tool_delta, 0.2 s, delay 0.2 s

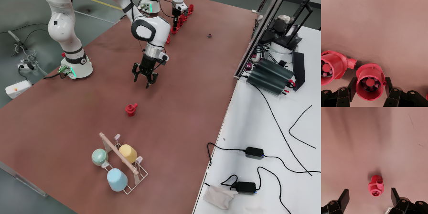R -68 712 688, -30 89 -33, 86 10 -50, 77. L 174 800 1488, 0 100 -2, -7 -2 -100, 49. Camera 859, 5 80 60, 100 -6 0

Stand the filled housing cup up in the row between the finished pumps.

R468506536497473509501 L497501501500500500460
